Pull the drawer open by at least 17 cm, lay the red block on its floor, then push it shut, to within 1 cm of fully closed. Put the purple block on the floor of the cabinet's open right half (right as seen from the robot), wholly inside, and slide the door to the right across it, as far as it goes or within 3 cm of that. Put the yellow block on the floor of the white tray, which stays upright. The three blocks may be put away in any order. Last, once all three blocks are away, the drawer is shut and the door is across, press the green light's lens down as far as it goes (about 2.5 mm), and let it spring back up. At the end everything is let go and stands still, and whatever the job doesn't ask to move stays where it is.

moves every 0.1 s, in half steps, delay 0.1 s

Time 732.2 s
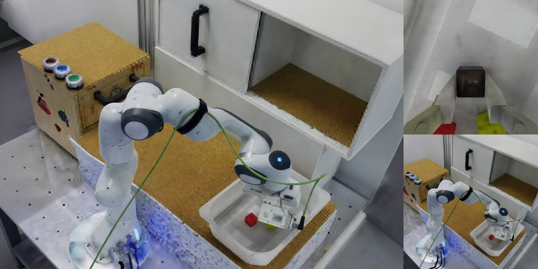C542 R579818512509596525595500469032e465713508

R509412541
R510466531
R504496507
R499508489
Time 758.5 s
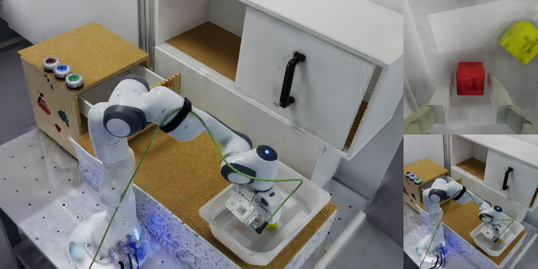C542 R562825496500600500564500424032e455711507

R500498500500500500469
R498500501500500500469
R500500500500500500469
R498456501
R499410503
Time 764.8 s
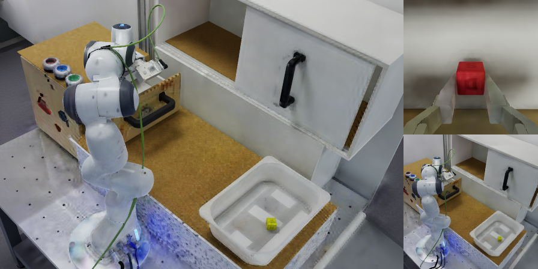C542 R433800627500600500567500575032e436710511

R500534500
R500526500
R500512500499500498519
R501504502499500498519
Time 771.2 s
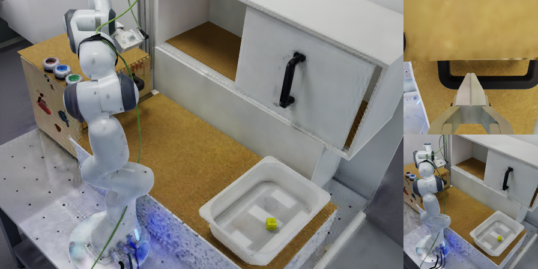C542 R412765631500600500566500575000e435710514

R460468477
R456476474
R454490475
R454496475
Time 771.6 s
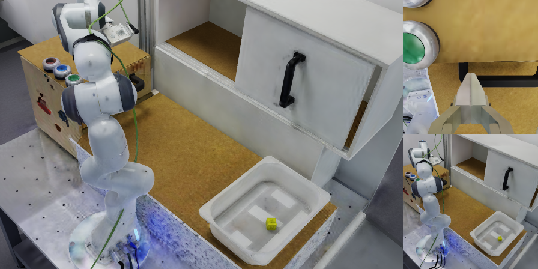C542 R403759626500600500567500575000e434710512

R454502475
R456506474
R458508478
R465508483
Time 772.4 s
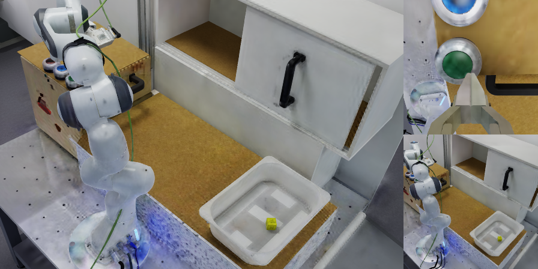C542 R389760619500600500567500575000e432710508

R483504491
R484504493
R488504495
R486504496
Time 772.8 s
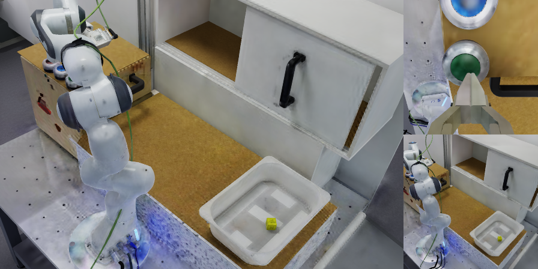C542 R387761617500600500567500575000e431710508

R487502493
R491502496
hold
hold
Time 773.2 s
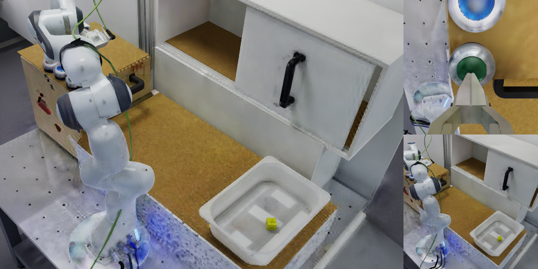C542 R385761616500600500567500575000e431710507

hold
R501512502
R500520500
R500518500
R500512500
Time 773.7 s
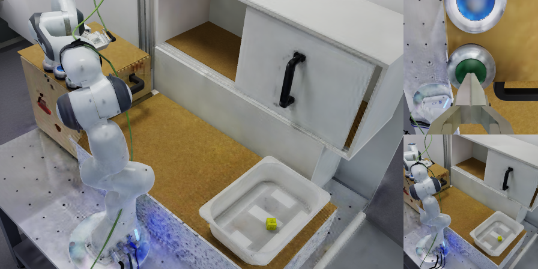C542 R385764616500600500567500574000e431710507

R499510498
R499510498
R498510501
R498508501
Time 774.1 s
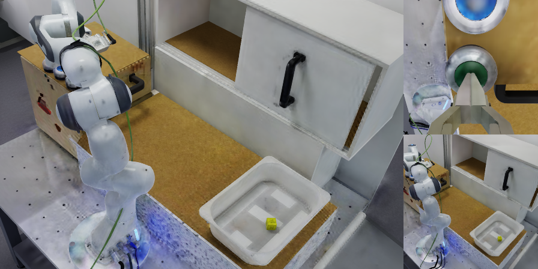C542 R385766616500600500567500574000e431710507

R500512500
R499514498
R499512498
R499512498
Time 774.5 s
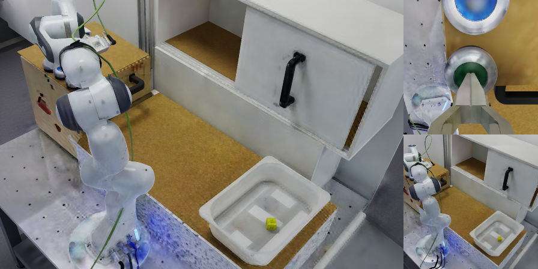C542 R385766616500600501567499574000e431710506

R499512498
R499512498
R499512498
R499512498
R499512498
R499512498
R499512498
R499512498
R499512498
R499512498
R499512498
R499494498
R499478498
R506456499497500499540
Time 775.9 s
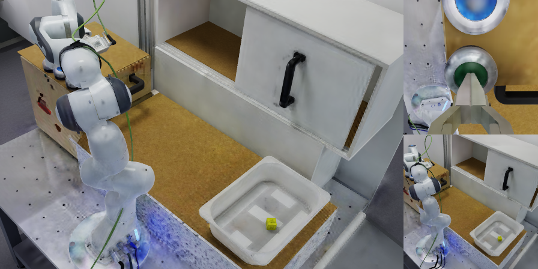C542 R385765616500600500567500575000e431710506

R513444502499500498540
R525432504499500498540
R531422503500500500540
R522448502498500501534
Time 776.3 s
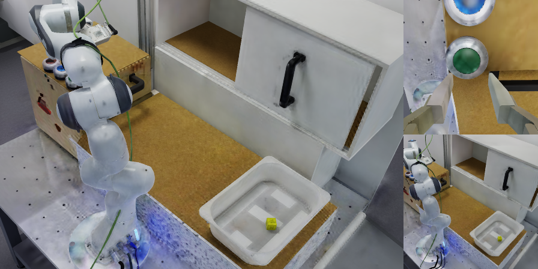C542 R389751616500600501567499574061e432710508

R505484502498498501518
R495512503497498499505
R497506504
hold
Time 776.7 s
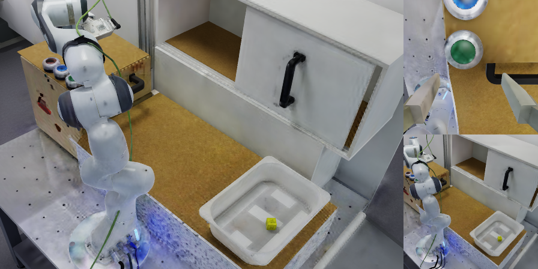C542 R390749617500600500567500575079e432710509

hold
hold
hold
hold
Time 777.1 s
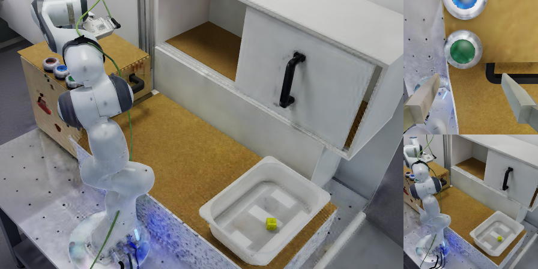C542 R390749617500600500567500575079e432710509

hold
hold
hold
hold
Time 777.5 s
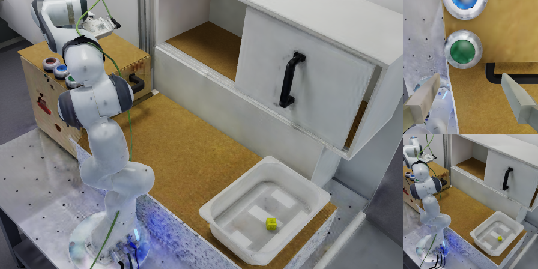C542 R390749617500600500567500575079e432710509

hold
hold
hold
hold
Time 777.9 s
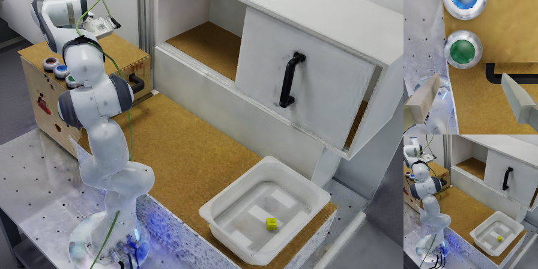C542 R390749617500600500567500575079e432710509

done
